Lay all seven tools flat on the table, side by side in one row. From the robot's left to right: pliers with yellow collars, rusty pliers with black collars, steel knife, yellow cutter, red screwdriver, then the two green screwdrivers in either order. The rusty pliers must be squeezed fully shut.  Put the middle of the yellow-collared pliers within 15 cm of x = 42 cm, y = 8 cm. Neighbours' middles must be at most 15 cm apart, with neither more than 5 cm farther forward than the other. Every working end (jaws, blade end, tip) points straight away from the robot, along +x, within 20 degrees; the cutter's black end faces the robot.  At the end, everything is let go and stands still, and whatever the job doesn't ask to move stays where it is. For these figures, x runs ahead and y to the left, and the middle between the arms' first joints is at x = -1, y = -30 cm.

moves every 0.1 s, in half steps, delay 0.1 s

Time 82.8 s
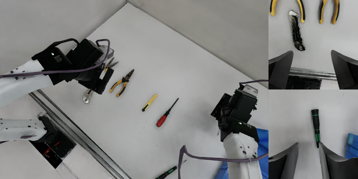C567 R594675295545574549582487444041 L463653319519591537587502450078

R533498512518500488500
R533498509515500490500
R532502505514502491500
R531506503512502493500
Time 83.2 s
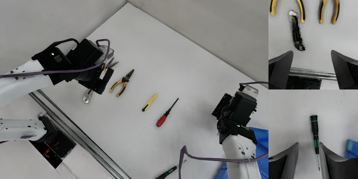C567 R597675297547570554582487445041 L463653319519591537587502450078

R527514501511502494500
R526518500509502495500
R522516498507502496500
R519512498507502496500
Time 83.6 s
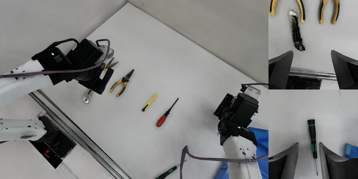C567 R599677297549568556582487444041 L463653319519591537587502450078

R514506499506502498500
R513504497506502498500
R512504496
R512504496
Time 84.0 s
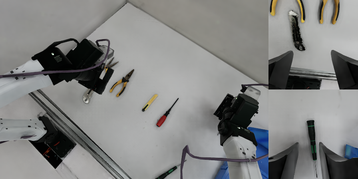C567 R599677297549567556582487444041 L463653319519591537587502450078

R512504496
R509500498
R505496503
R500496503
